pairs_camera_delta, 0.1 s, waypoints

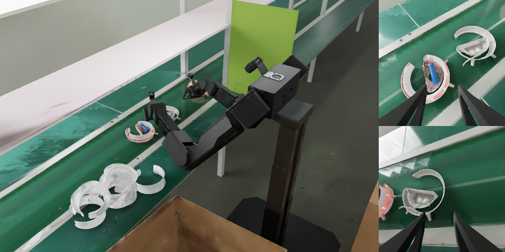R -16 -164 2202, -67 41 62, 61 -17 77, 42. L -195 -52 1998, -26 17 95, 95 -15 28, 49. Camera 1223, 0 -83 -56

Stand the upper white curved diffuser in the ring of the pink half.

done
